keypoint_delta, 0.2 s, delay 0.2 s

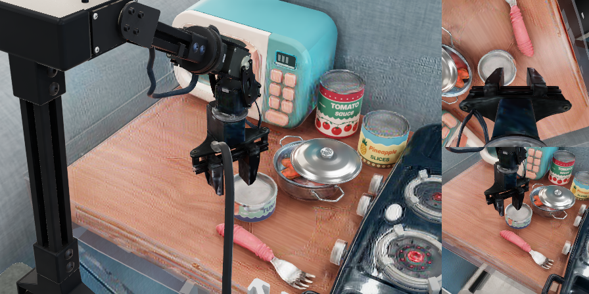R 13 490 551, 2 100 -4, -88 0 -47, 34. Camera 552, 0 63 78, 100 0 0

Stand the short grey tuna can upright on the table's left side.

R499509503497501494498501514
